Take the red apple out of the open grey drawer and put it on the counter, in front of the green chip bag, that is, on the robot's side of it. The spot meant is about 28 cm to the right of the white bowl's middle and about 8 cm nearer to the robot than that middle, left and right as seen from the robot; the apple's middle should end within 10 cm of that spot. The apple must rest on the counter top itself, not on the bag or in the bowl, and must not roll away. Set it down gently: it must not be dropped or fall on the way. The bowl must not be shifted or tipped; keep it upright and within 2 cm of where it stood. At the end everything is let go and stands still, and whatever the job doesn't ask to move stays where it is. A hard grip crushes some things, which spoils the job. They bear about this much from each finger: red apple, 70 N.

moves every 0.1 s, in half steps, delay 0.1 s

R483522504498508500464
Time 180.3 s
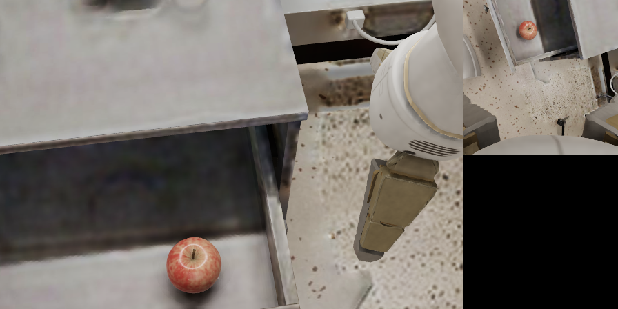C558 R528627331477594526484523404166e548590219

R467546507496516502464
R449568509492520501478
R442582512492524501500
R430596513490528501500
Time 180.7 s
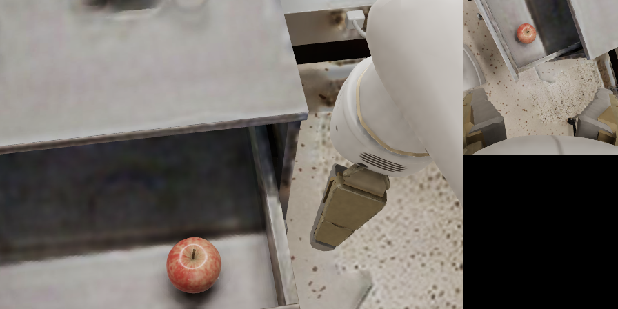C558 R519640334480594526467518407131e547590221

R428604513488532501500
R424610516488530501500
R426614517488530501500
R430616515488530503500
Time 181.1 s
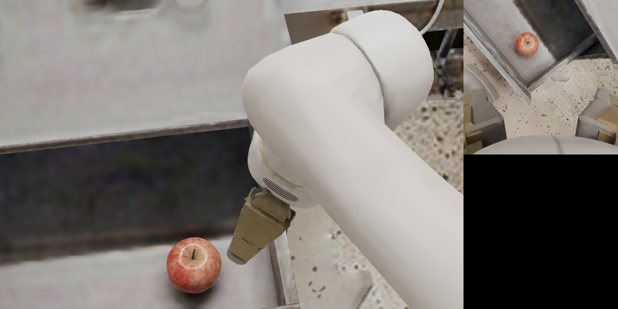C558 R506662338485596523444511418131e546591229

R432618515488530503500
R438618516488530501500
R440618514488530501500
R454606514490524501500
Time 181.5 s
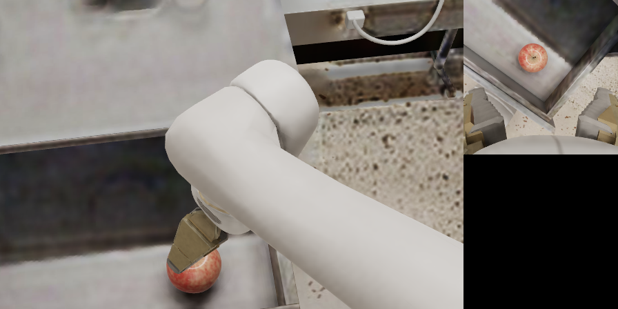C558 R495686342488597519425504434131e544594243

R465594511492518501500
R477574508496508500500
R485560505
R494532503
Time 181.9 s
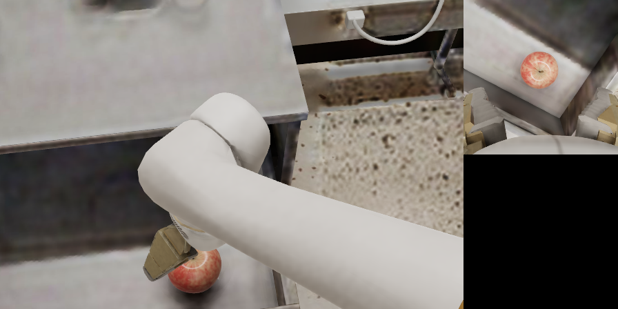C558 R490701344489598517420502440131e542597253

R498512500
hold
hold
R494528499
R488554497
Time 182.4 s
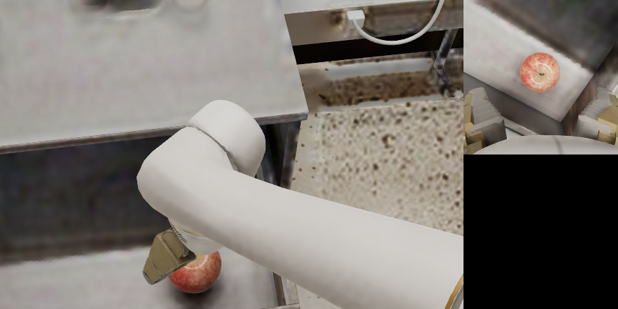C558 R490704344489598517420502440131e541598256

R486576497496500500500
R488584503
R489580505
R493570505
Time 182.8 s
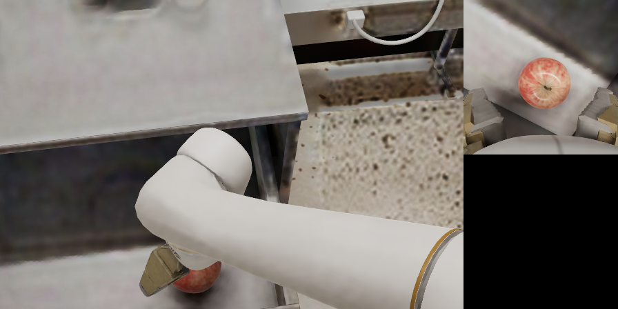C558 R487719345489598516420501440131e540601263

R496550504
R498538502
R500520502500500500460
R500510500500500500460
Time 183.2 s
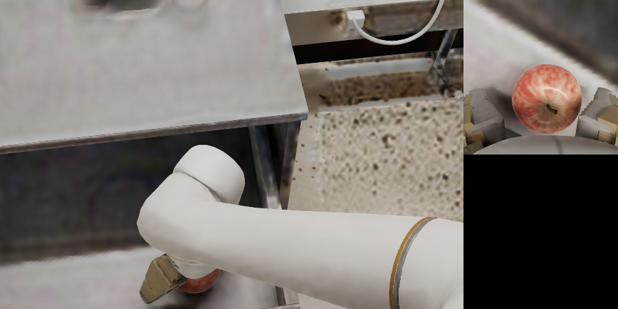C558 R486727346489598516420501440116e539604269

R502502500500500500460
R500502498498500500460
R498502498498500500460
R500502498500500500460
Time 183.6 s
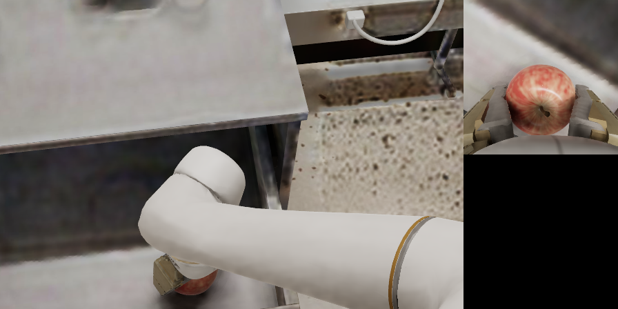C558 R486727346489598516420501440083e539604269

R500502498500500500460
R500502498500500500460
R500488498
R498474498
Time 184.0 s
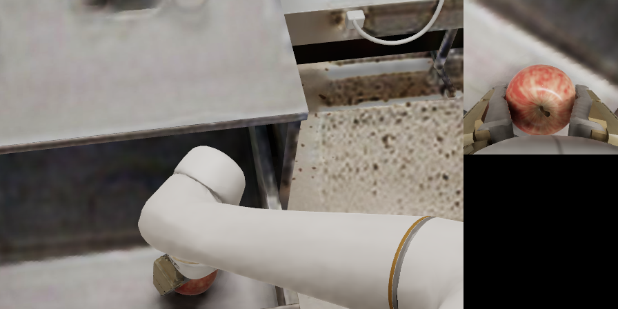C558 R486727345489598516420501440083e539604268

R498444500
R498420504
R500394504
R500380504
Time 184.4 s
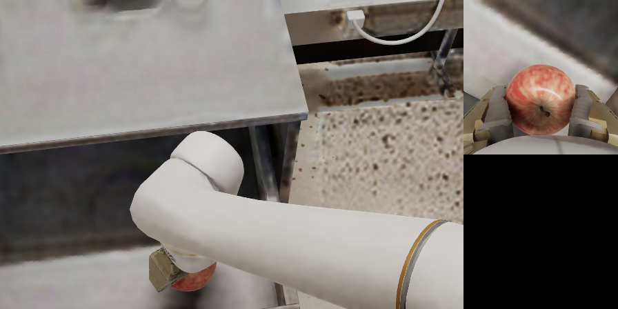C558 R486714344490598514420500440083e539601263

R497368508
R495364510
R492362517
R490362521
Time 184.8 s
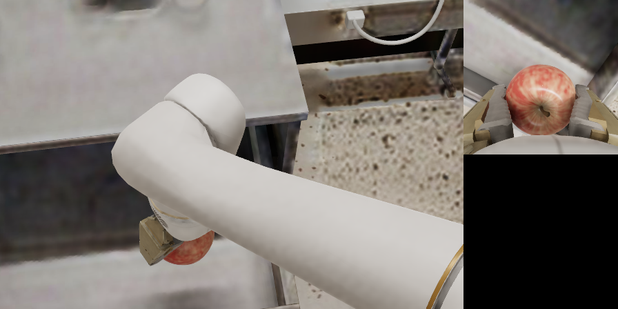C558 R485689345490598514420500440083e540596255

R489374529
R486386535
R486412535
R486432535
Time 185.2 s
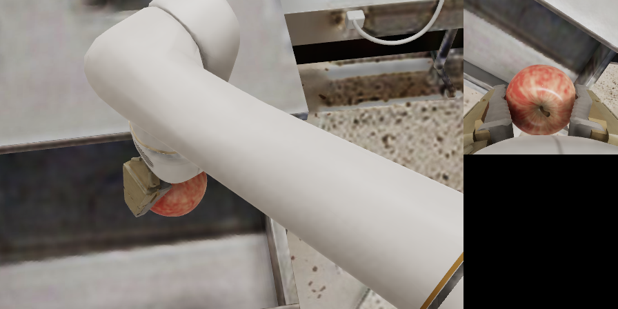C558 R483666351489598516420501440083e538595256

R494466521
R497488510
R504494502
R504494502
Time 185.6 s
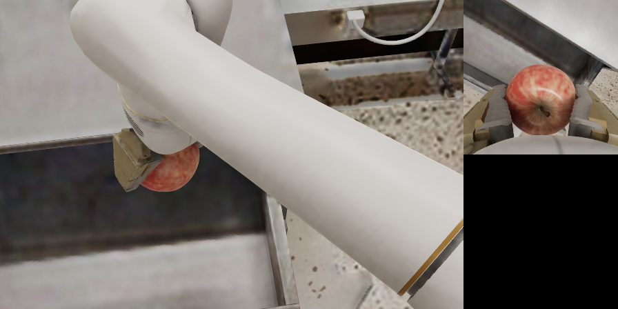C558 R482663353489598516420501440083e536596258

R504494502
R502494502
R502496502
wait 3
R496490522
R490482541
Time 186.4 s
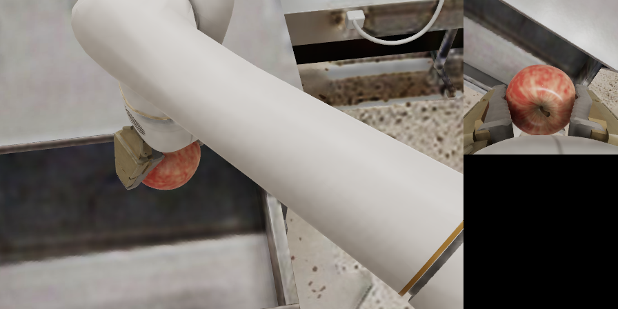C558 R482661355489598516420501440083e535597261

R482486562
R478488576
R475498592
R472506602
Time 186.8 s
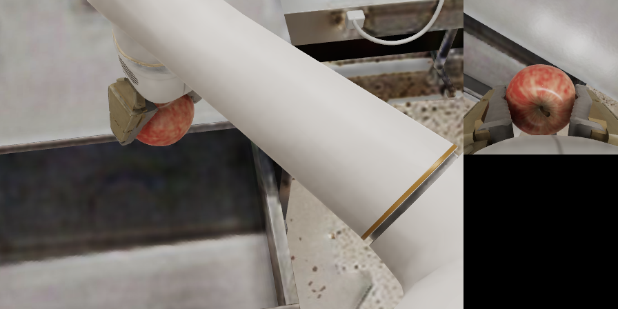C558 R479657370489598517420501440083e528601272

R472520600e425534585
R472530596e422536577
R476538578
R480548560
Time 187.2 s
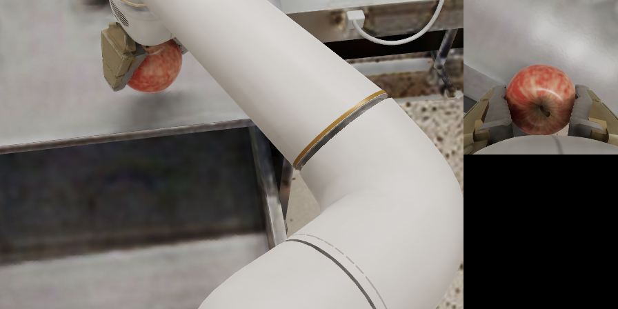C558 R475660389489598517420501440083e517608287

R488550539
R492548523
R495536510e484498502
R500528504e484490494
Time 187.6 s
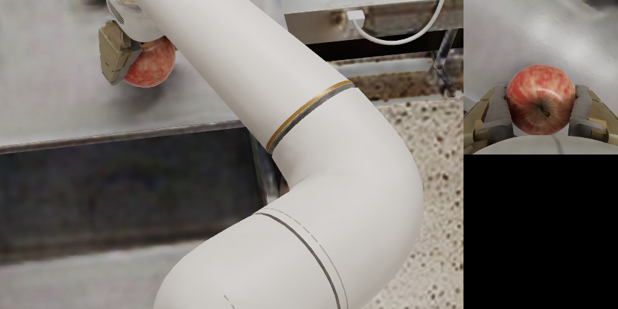C558 R473669395489598516420501440083e512612292

R500510500
R498502498
hold
hold
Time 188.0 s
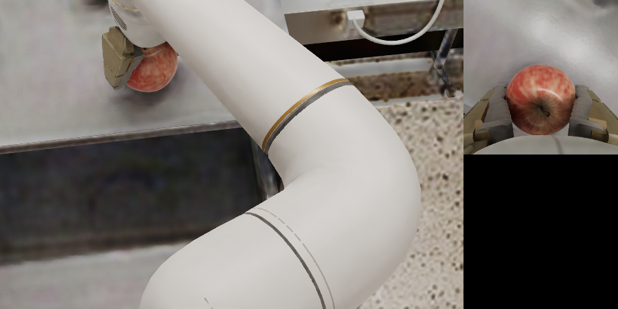C558 R473670395489598516420501440083e511611292

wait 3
R498500500500500500538
R500500500500500500538
R502490498500500500531
R502482498500500500511
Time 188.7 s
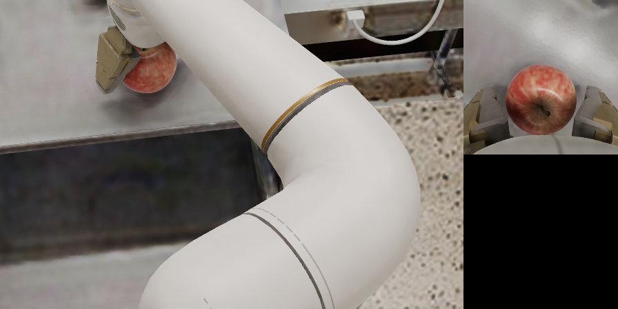C558 R473670395489598516420501440119e510610292

R505460494
R505444488e481482486
R510422481e480476480
R513410475
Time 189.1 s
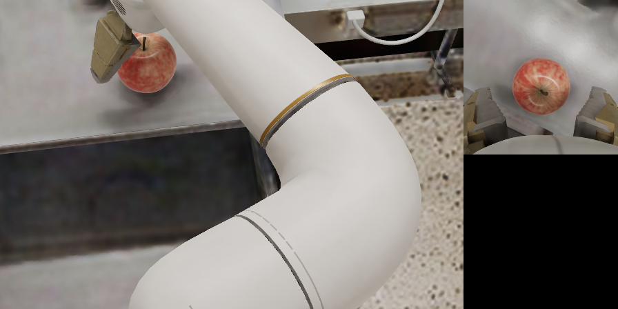C558 R475659392489598516420501440120e509608290

R511416475
R509428473
R504462482
R500488496e489490491
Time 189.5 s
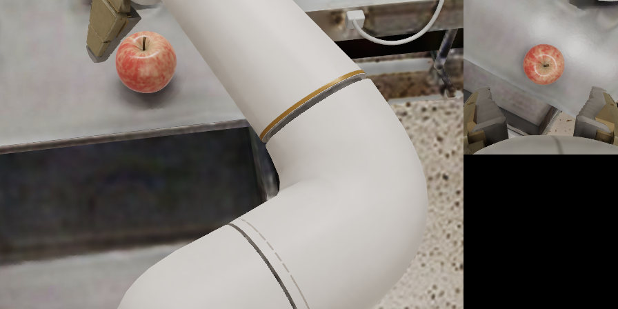C558 R477644387489598517420501440120e507605287

Re488494495
hold
hold
hold
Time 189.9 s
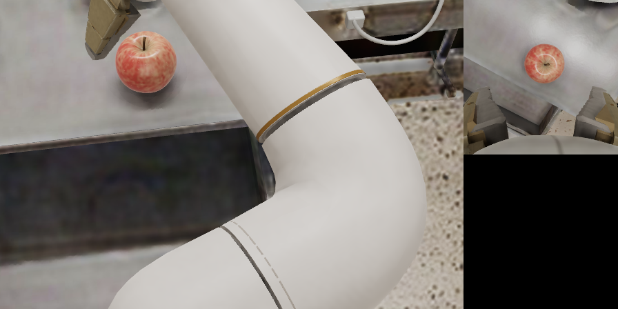C558 R476644387489598516420501440120e506604286

hold
hold
hold
hold
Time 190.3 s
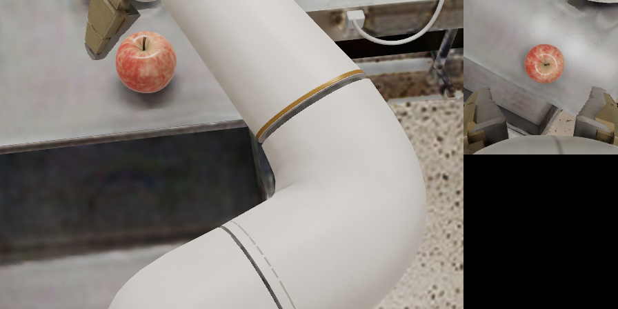C558 R477644387489598516420501440120e506604286

hold
hold
hold
hold
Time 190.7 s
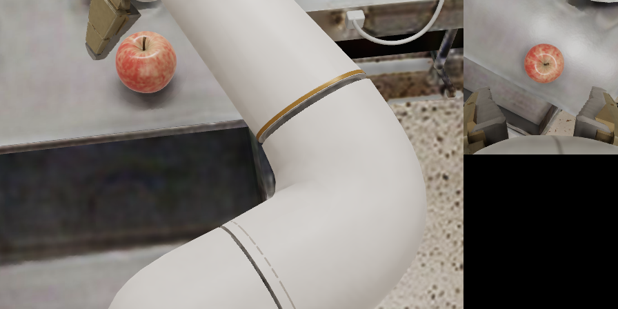C558 R477644387489598516420501440120e506604286

hold
hold
hold
hold
